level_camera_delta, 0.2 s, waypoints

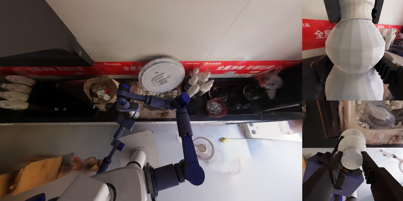R -162 792 159, 1 100 1, 100 -1 0, 27. L -163 845 160, 47 5 88, 88 0 -48, 51. Base. Head -28 47. Camera 1050, 0 96 29, 100 0 0

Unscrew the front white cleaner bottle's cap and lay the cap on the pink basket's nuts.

R500497500500455500473 L500502499500500500463 B500500500
